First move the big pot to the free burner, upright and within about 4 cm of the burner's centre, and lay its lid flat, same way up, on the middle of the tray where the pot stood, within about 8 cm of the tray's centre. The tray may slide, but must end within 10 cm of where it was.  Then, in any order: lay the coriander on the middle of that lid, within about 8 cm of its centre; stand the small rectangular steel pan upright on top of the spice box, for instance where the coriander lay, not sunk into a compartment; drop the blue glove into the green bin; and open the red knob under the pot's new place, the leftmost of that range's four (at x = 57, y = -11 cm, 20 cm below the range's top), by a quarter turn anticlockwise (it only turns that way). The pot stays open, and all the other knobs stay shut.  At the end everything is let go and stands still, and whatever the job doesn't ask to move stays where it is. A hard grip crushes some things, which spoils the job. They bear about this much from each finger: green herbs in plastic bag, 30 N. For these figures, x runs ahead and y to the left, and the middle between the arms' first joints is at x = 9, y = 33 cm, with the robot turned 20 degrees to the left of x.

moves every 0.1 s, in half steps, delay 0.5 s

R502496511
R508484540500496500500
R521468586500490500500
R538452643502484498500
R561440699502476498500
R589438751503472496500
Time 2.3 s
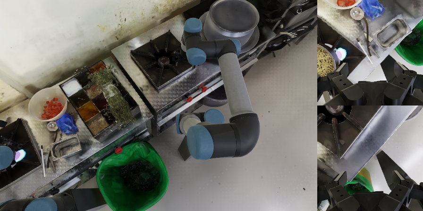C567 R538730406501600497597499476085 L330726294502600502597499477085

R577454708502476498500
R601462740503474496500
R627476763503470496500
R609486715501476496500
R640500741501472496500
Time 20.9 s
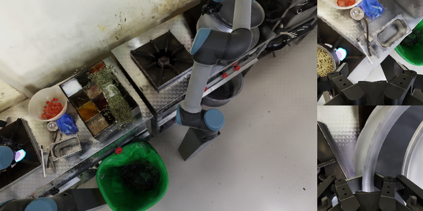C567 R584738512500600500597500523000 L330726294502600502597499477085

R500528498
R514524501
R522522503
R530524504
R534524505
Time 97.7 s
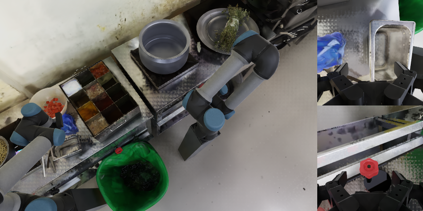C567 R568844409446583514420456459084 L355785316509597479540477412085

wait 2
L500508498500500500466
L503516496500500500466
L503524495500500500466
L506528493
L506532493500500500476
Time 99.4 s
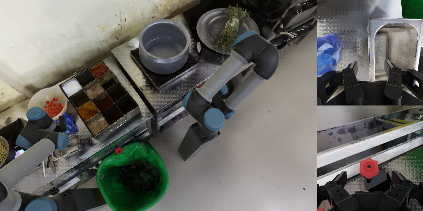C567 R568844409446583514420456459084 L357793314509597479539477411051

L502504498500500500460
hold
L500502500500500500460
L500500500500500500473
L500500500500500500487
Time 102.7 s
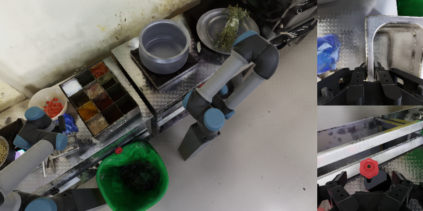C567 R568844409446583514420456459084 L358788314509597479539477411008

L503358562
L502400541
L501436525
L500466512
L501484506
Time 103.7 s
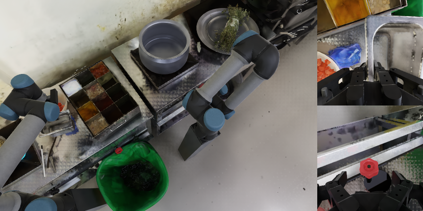C567 R568844409446583514420456459084 L360751336508597478534477409008

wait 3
L507500514500498500492
L526494552500492500492
L552488605500482500492
L583484662500470500492
L610486707500462500492
L632494732500456500492
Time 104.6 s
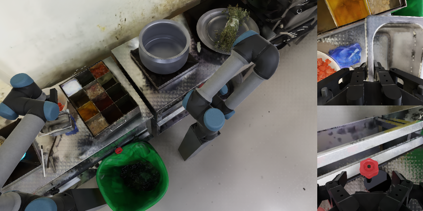C567 R568844409446583514420456459084 L360751336508597478534477409008

L607498684500466500492
L611508674498466500492
L602514650498470498492
L587514622498474498492
L564510587498482498492
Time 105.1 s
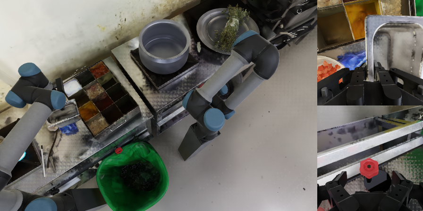C567 R568844409446583514420456459084 L370749357511597480545477414008

L540506553500488500492
L523502527500494500492
L512500513
L507498506
L505498503
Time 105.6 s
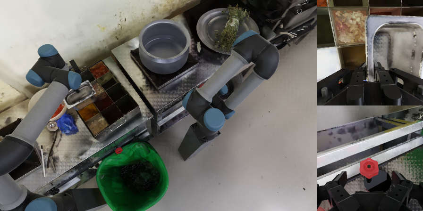C567 R568844409446583514420456459084 L385751380514597481558477422008

L504498503
hold
hold
hold
hold
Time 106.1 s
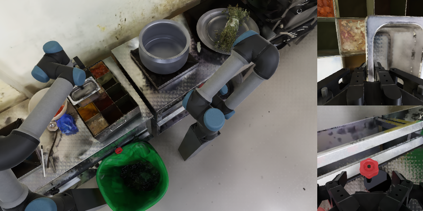C567 R568844409446583514420456459084 L387752383514597482560477424008

hold
L500506498
L500514498
L500520498
L500526500
L500530500
L498532500
L498532500
L498532500
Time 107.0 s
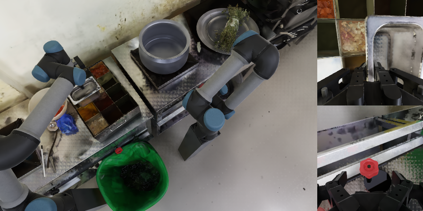C567 R568844409446583514420456459084 L387752384515597482560476424008

L498526500500500500540
L498518500500500500540
L498512500500500500540
L498508500500500500540
L498506498500500500535
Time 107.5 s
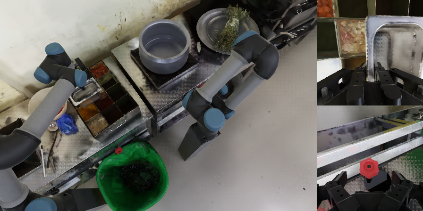C567 R568844409446583514420456459084 L387756384515597482560476424008

L498504498500500500521
L498496500500500500507
L495484503
L495474505
L494466507
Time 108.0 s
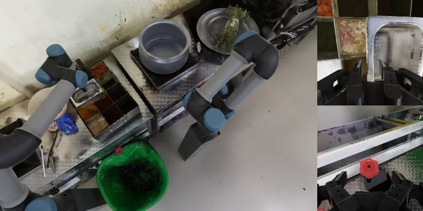C567 R568844409446583514420456459084 L388758384515597482560477424037

L494462507
L494460509
L492458509500500500534
L492456509500500500534
L492456509500500500534
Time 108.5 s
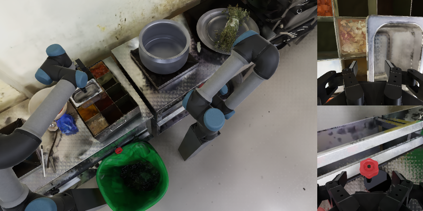C567 R568844409446583514420456459084 L387757384515597481560476424051

L492456509500500500534
L492456509500500500523
L492458509500500500509
L494468507
L495476505
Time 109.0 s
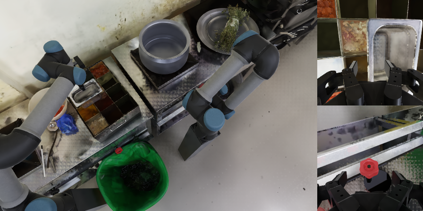C567 R568844409446583514420456459084 L387752385515597481560476424056

L497486504
L498490502
L498494502
L498496502
L498496502
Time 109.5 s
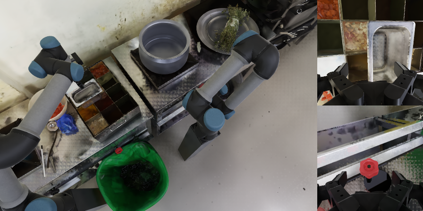C567 R568844409446583514420456459084 L386747386515597481560476424085

hold
hold
hold
hold
hold
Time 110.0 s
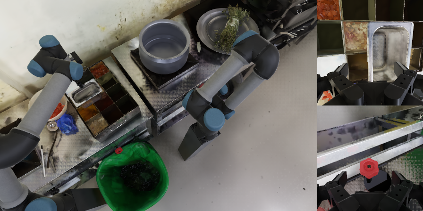C567 R568844409446583514420456459084 L385745386515597481560476424085

L497500495500496502500
L485500485501488504500
L470498467502472509500
L450496445503456515500
L432496423504438519500
L416498403506424522500
L405502386505412524500
L399508375507406524500
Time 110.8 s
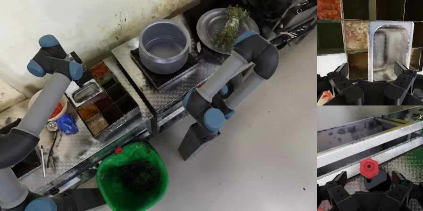C567 R568844409446583514420456459084 L385745386514597481562476425085

L399512369510404522500
L402516369510406522500
L411520377510414519500
L426520393509428516500
L446516417508446512500
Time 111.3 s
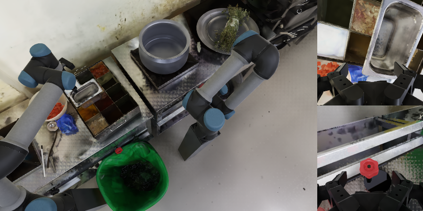C567 R568844409446583514420456459084 L373745373509599487587486452085

L464510446507464508500
L480504467504478503500
L489502483504488501500
L494500491
L497498495
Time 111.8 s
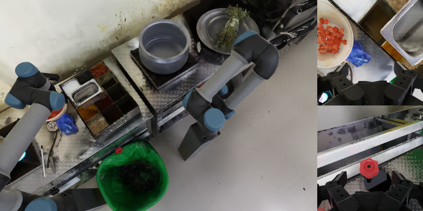C567 R568844409446583514420456459084 L360748355503600494600497494085

L499498496
hold
L498512498500496500500
L497550495500484502500
L493602486502468502500
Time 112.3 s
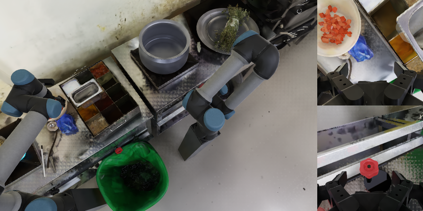C567 R568844409446583514420456459084 L357749351502600496600498503085

L488656471501450504500
L482700451503436505500
L478720430503426505500
L475718413504424503500
L474692409504430503500
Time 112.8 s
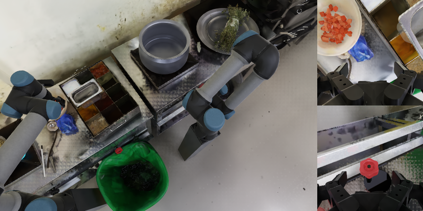C567 R568844409446583514420456459084 L357751350502600497600498506085

L478648420502444502500
L484598441500462500500
L491558463500478500500
L496532481500490500500
L498518491
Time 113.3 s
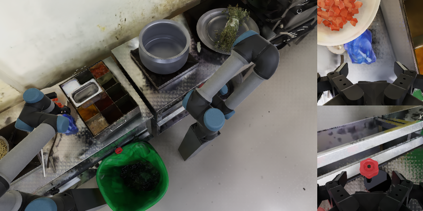C567 R568844409446583514420456459084 L354781342500600500591500541085

L499510496
L500506498
L500504500
hold
hold
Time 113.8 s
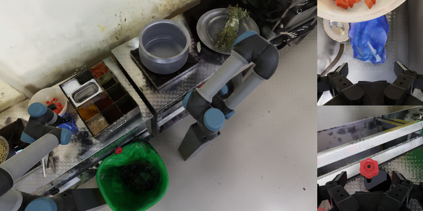C567 R568844409446583514420456459084 L352792335500600501584500555085

hold
hold
hold
hold
L500508500
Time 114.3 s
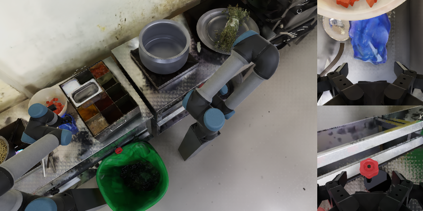C567 R568844409446583514420456459084 L352794334500600500584500555085

L500518498
L500528498
L501534496500502500500
L501538496
L501540494
L501540494
L501542494
L503542496
L503542496
